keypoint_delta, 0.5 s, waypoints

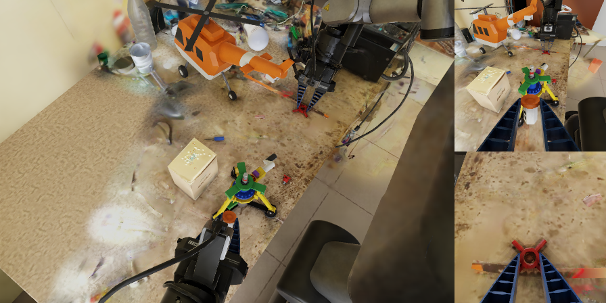R 247 720 562, -23 87 -44, -88 0 47, 26. L 1 533 139, 31 37 87, 94 0 -33, 26. Camera 733, 0 88 48, 100 0 0

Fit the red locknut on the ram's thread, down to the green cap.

R492465470477488494523489468 L500500500476500509525500491
